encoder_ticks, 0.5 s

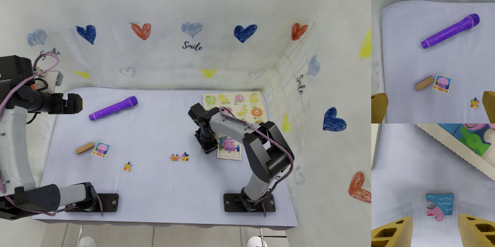R joints 35 99 60 -51 -1 96, 236 -143 31, -1 0 -100, -88 -48 1, 43. L joints 12 76 97 -84 6 10, 268 352 308, 47 0 -89, 1 -100 1, 94. Camera -114 -46 907, 46 -1 -89, 0 -100 1
2446,3179,2730,1471,2041,3143,43,2188,2912,3148,1095,2114,2165,94

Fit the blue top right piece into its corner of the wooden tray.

2440,3178,2703,1496,2045,3148,43,2188,2912,3148,1095,2114,2165,94
